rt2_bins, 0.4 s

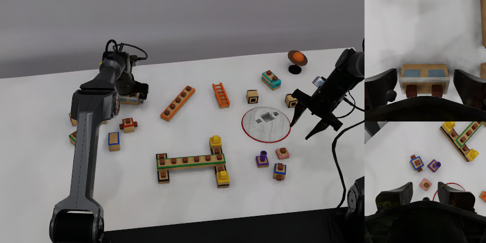R 279 -250 149, -4 40 -92, 70 66 25, 44. L 580 207 21, 33 -7 -94, 22 98 0, 85. Camera -489 151 1047, 68 -7 -73, -11 -99 0

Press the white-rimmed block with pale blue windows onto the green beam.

0 128 128 128 128 128 128 142 128 128 128 128 128 128 36
